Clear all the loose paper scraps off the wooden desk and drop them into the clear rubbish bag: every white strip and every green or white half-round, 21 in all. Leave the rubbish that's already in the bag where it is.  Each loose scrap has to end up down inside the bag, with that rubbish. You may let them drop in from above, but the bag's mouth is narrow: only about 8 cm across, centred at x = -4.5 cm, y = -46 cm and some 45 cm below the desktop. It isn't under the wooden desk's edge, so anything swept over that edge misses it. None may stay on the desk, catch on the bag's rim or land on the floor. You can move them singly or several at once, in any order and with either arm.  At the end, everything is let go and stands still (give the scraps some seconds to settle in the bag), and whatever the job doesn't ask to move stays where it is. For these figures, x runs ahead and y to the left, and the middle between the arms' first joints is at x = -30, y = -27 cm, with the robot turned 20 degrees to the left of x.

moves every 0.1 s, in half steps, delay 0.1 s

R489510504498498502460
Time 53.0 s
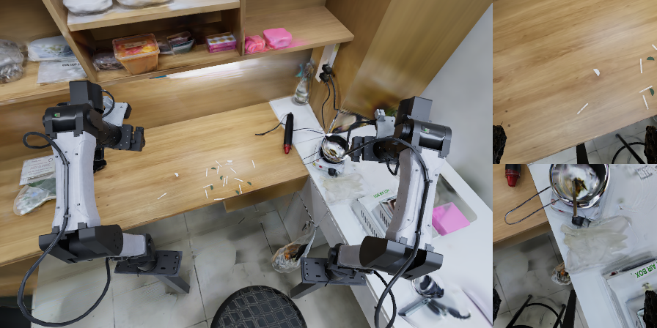C558 R593654355501589547600503492094 L416653366503588548600500494094

R479518508496496503460
R460536515493494505460
R445546524493494507461
R438550530493496507472
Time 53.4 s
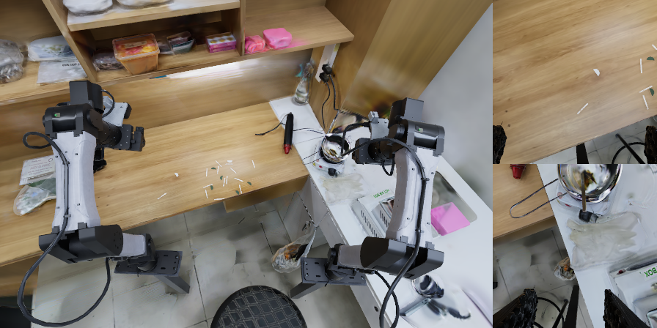C558 R587659356497591542600505497027 L416653366503588548600500494094

R441550533495498507490
R442550537495498507500
R442552539495500507500
R442552541495500505500
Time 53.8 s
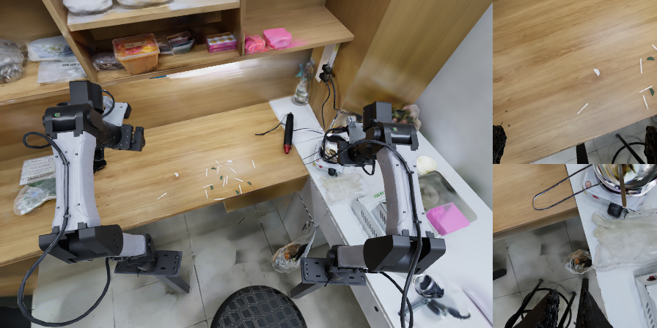C558 R577668359491593536600509502017 L416653366503588548600500494094

R440552541495500505500
R440552541494500503500
R440552541494500503500
R440554539494498501500
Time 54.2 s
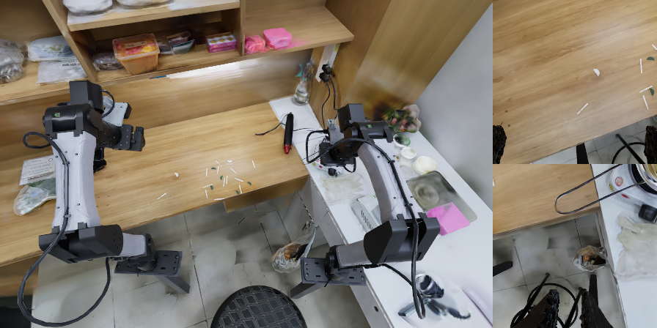C558 R566677364488595530599511505017 L416653366503588548600500494094

R440554539494498501500
R440554541494500499500
R440554541494500499500
R440554541493500497500
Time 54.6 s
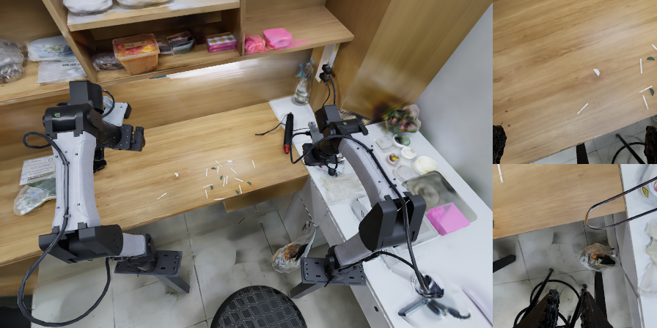C558 R556687369487596523599511508017 L416653366503588548600500494094

R441552543493498497500
R441548545495498497500
R440540552499498496500
R437536554502498498500
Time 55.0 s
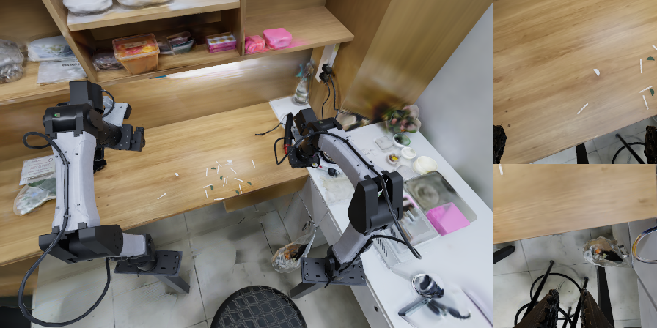C558 R547698373489598515599510511017 L416653366503588548600500494094

R437536556502498498500
R437538554499498496500
R439540554497498494500
R438542552497496494500
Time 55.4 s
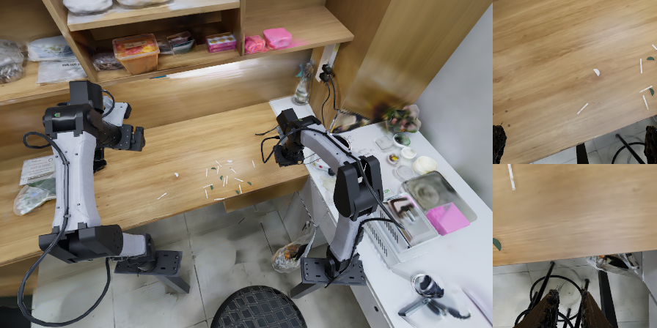C558 R537706381490599512599508514017 L416653366503588548600500494094

R440544550497496494500
R443546545495496493500
R443546545494496491500
R448544538492496491500
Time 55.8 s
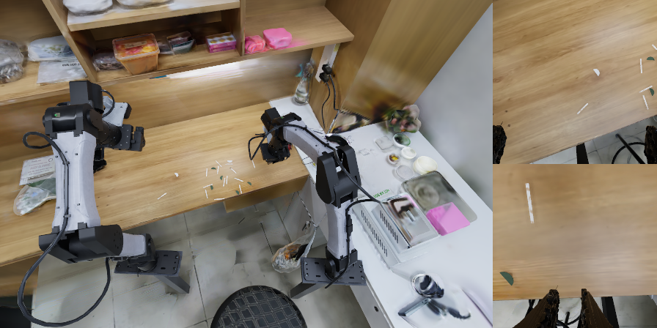C558 R527714390491599511598507518017 L416653366503588548600500494094

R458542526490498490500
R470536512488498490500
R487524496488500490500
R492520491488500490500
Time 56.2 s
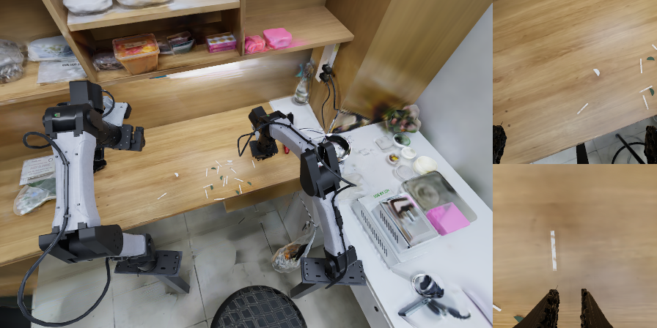C558 R520720396492599510598506521017 L416653366503588548600500494094

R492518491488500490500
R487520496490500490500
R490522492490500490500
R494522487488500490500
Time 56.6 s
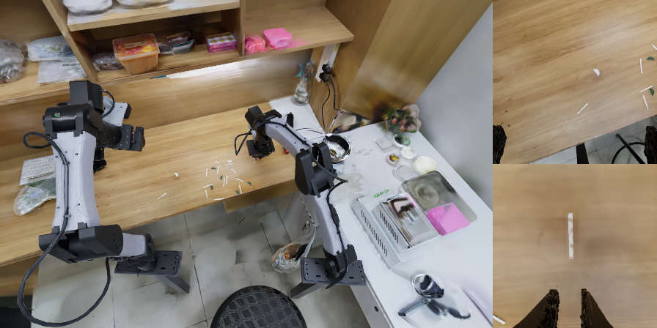C558 R517722398493599509598505522017 L416653366503588548600500494094

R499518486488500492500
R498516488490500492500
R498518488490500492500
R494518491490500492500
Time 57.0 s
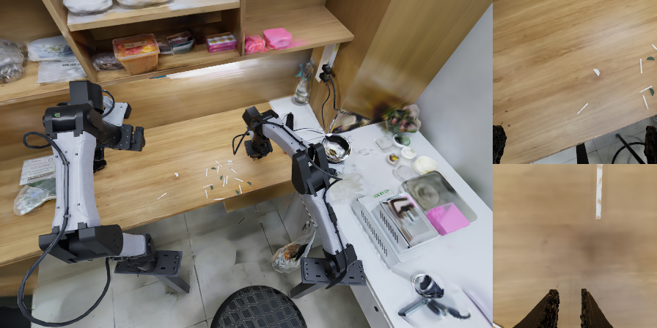C558 R516723399493599508597505522017 L416653366503588548600500494094

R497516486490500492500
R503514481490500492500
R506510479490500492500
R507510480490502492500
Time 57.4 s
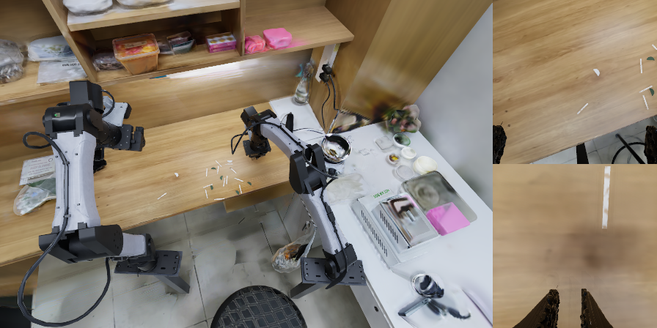C558 R515724400494600508597505522017 L416653366503588548600500494094

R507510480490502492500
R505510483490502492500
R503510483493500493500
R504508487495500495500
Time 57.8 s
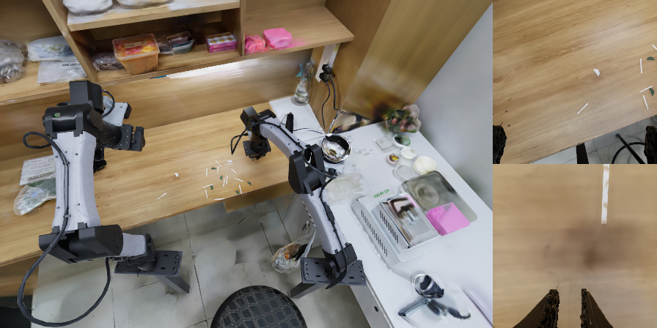C558 R515725399496600505598503522017 L416653366503588548600500494094

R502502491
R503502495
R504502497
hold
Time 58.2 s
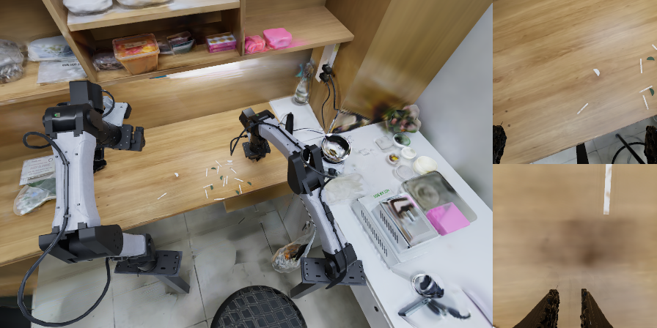C558 R516725398497600504598502522017 L416653366503588548600500494094

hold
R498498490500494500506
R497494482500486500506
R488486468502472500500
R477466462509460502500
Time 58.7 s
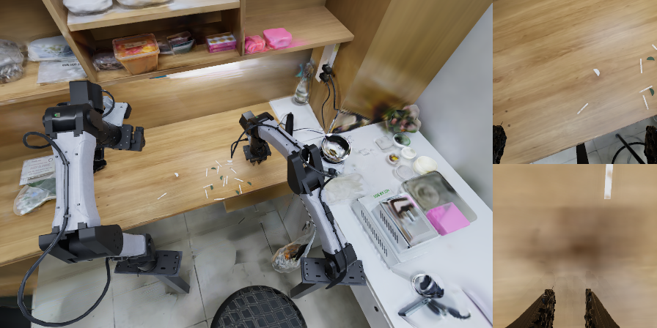C558 R517730393501600497597500524023 L416653366503588548600500494094

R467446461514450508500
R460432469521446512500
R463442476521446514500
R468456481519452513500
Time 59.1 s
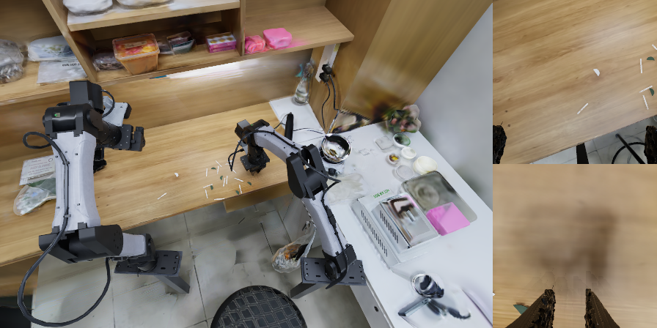C558 R515728382503600496589499545023 L416653366503588548600500494094

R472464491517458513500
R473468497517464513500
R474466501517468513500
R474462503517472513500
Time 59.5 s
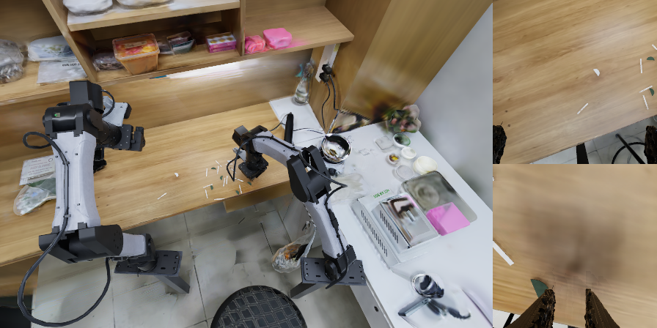C558 R514729377503600496581500559023 L416653366503588548600500494094

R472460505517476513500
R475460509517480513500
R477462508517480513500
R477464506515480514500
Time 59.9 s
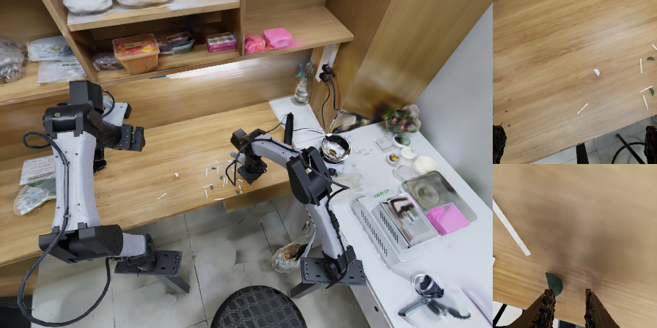C558 R512729375502600497576500565023 L416653366503588548600500494094

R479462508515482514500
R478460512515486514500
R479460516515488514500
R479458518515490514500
